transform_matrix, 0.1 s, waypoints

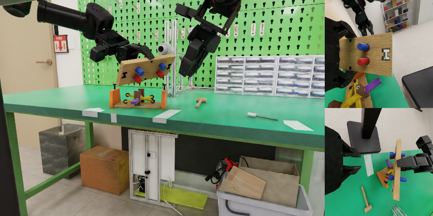R 404 -206 150, 1 49 -87, 99 -14 -7, 31. L 452 -43 152, -4 -83 -56, 34 51 -79, 96. Camera -280 -426 172, 90 40 -19, 41 -91 0
right matrix: 0.156 0.988 0.010 0.404 0.858 -0.141 0.494 -0.206 0.490 -0.069 -0.869 0.150; gripper: 0.031
left matrix: -0.939 0.342 -0.038 0.452 0.221 0.514 -0.829 -0.043 -0.264 -0.786 -0.558 0.152; gripper: 0.096

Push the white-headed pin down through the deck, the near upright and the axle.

right matrix: 0.161 0.987 0.005 0.423 0.918 -0.152 0.367 -0.246 0.363 -0.054 -0.930 0.132; gripper: 0.032
left matrix: -0.889 0.453 -0.063 0.460 0.333 0.546 -0.768 -0.034 -0.314 -0.704 -0.637 0.153; gripper: 0.054
